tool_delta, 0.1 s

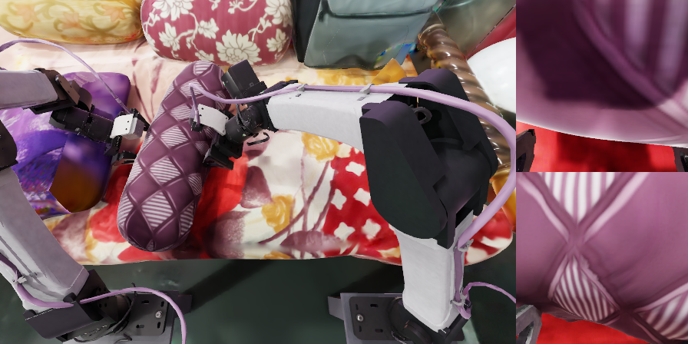R -123 475 303, -72 69 -1, 7 10 99, 89. L -306 515 341, 68 73 6, -1 10 -100, 90. Camera 648, -1 90 45, 100 1 0

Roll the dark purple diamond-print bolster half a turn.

R530508523494504496499 L519516517492508493501
